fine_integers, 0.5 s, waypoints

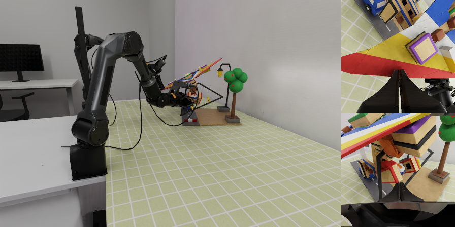R 442 -25 116, 86 48 -19, 47 -88 -6, 0. L 353 116 168, 61 -28 -74, 34 -75 56, 0. Camera 32 -842 319, 35 89 -28, 93 -36 1
44250,-2507,11606,-21237,-4842,-17350,0,35261,11601,16754,24564,7178,7522,0

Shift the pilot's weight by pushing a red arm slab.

44468,-2599,11775,-21237,-4835,-17298,0,35527,11290,15191,24721,7209,7465,0
